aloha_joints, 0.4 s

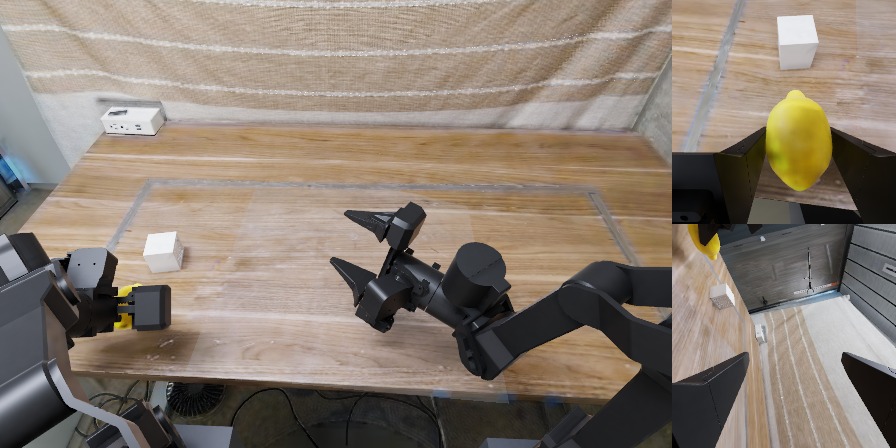R joints 36 93 18 82 -23 -73, 270 26 182, 51 85 13, 15 -23 96, 86. L joints 44 56 30 -33 22 32, 213 367 74, 60 5 -80, 10 -100 1, 50. Camera -123 18 614, 70 4 -71, 4 -100 -1
[0.769, 0.980, 0.522, -0.580, 0.391, 0.562, 0.58, 0.622, 1.616, 0.321, 1.429, -0.402, -1.267, 1.00]

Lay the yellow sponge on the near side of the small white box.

[0.733, 1.028, 0.517, -0.521, 0.369, 0.532, 0.44, 0.622, 1.616, 0.321, 1.429, -0.402, -1.267, 1.00]
